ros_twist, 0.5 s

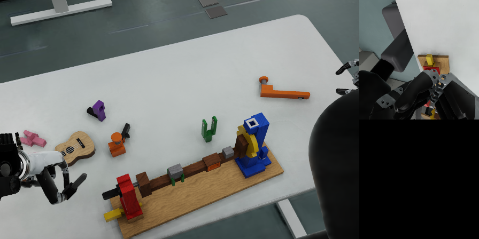R 442 -318 204, 43 90 -7, 89 -41 20, 38, tips -46 120 180, -51 179 197, -52 124 145, -72 130 134, -91 136 124. L 359 306 147, -38 -49 -79, 93 -16 -35, 16, tips 52 116 185, 55 169 196, 55 125 144, 76 130 135, 96 133 126. Camera -14 172 858, 56 -15 -82, -26 -97 0

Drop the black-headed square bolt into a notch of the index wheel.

right_twist: {linear: {x: 0.000, y: 0.000, z: 0.000}, angular: {x: 0.00, y: 0.00, z: 0.00}}
right_gripper: {position: 0.043}
right_thumb: {thumb_x: 0.000, thumb_y: 0.000, thumb_z: 0.000}
right_index: {index_x: 0.000, index_y: 0.000, index_z: 0.000}
right_middle: {middle_x: 0.000, middle_y: 0.000, middle_z: 0.000}
right_ring: {ring_x: 0.000, ring_y: 0.000, ring_z: 0.000}
right_little: {little_x: 0.000, little_y: 0.000, little_z: 0.000}
left_twist: {linear: {x: -0.020, y: -0.051, z: 0.012}, angular: {x: -0.18, y: 0.17, z: 0.13}}
left_gripper: {position: 0.000}
left_thumb: {thumb_x: 0.000, thumb_y: 0.000, thumb_z: 0.000}
left_index: {index_x: 0.000, index_y: 0.000, index_z: 0.000}
left_middle: {middle_x: 0.000, middle_y: 0.000, middle_z: 0.000}
left_ring: {ring_x: 0.000, ring_y: 0.000, ring_z: 0.000}
left_little: {little_x: 0.000, little_y: 0.000, little_z: 0.000}
